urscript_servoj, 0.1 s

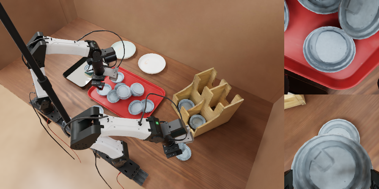R joints -45 66 36 -32 0 1, 191 -438 101, 34 -33 -88, -71 -70 -1, 80. L joints -30 104 77 -63 -1 29, 285 90 98, 0 1 -100, -85 -52 0, 95. Camera -165 -501 965, 48 33 -81, 57 -82 0
servoj([-0.7771, 1.1498, 0.6248, -0.5613, -0.0039, 0.0161]) # right
rq_move(40) # right
servoj([-0.5247, 1.8204, 1.3371, -1.1024, -0.0157, 0.5109]) # left
rq_move(2) # left

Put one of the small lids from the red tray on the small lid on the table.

servoj([-0.7741, 1.1571, 0.6231, -0.5549, 0.0082, 0.0162]) # right
rq_move(50) # right
servoj([-0.5203, 1.8156, 1.3220, -1.0872, -0.0103, 0.5142]) # left
rq_move(0) # left
